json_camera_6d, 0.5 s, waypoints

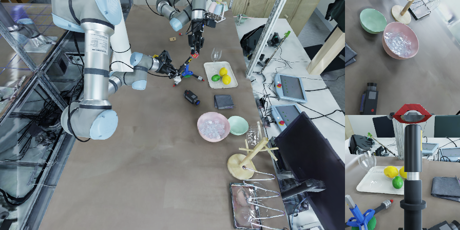R 35 -274 1154, 76 9 64, 29 84 -46, 27. L 135 -366 1050, -5 96 27, -64 18 -75, 47. Camera 1009, 0 -58 -82
{"right": {"position": [0.035, -0.274, 1.154], "rotation": [0.577, -0.532, -0.620, 0.286, 0.843, -0.456], "gripper": 0.027}, "left": {"position": [0.135, -0.366, 1.050], "rotation": [0.770, 0.209, -0.603, -0.636, 0.177, -0.751], "gripper": 0.047}}

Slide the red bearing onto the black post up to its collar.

{"right": {"position": [0.035, -0.274, 1.154], "rotation": [0.578, -0.532, -0.619, 0.286, 0.842, -0.457], "gripper": 0.000}, "left": {"position": [0.131, -0.362, 1.052], "rotation": [0.771, 0.210, -0.602, -0.635, 0.176, -0.752], "gripper": 0.007}}
